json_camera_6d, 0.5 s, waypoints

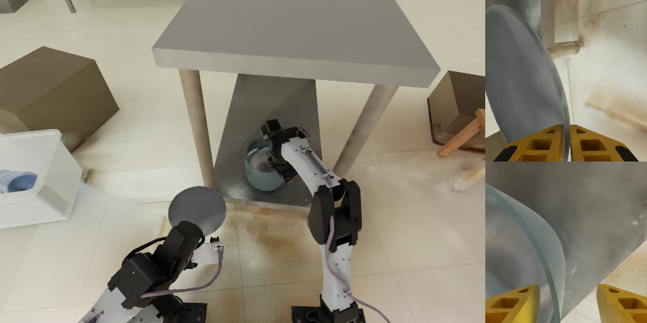R 152 38 880, 23 39 89, 59 67 -45, 39. L -140 215 692, 11 -6 99, -4 100 7, 3. Camera 1036, 0 -62 -79
{"right": {"position": [0.152, 0.038, 0.880], "rotation": [0.773, -0.630, 0.070, 0.590, 0.674, -0.445], "gripper": 0.039}, "left": {"position": [-0.140, 0.215, 0.692], "rotation": [0.993, 0.044, -0.105, -0.037, 0.997, 0.068], "gripper": 0.003}}

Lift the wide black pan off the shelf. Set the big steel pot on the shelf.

{"right": {"position": [0.145, 0.000, 0.835], "rotation": [0.754, -0.654, 0.063, 0.616, 0.671, -0.412], "gripper": 0.040}, "left": {"position": [-0.140, 0.215, 0.692], "rotation": [0.993, 0.046, -0.106, -0.039, 0.997, 0.067], "gripper": 0.000}}
